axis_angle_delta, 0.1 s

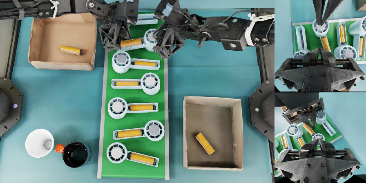R 224 -65 97, 33 59 -74, 87 -49 0, 0. L 240 28 54, -2 -50 -87, -100 5 -1, 0. Camera -156 -17 781, 27 1 -96, 2 -100 -1

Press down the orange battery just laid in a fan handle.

right position: -0.2 -0.6 -0.9; rotation: -0.79 0.61 0.02 1.7
left position: -0.6 0.4 -0.9; rotation: 0.78 0.46 -0.42 1.3
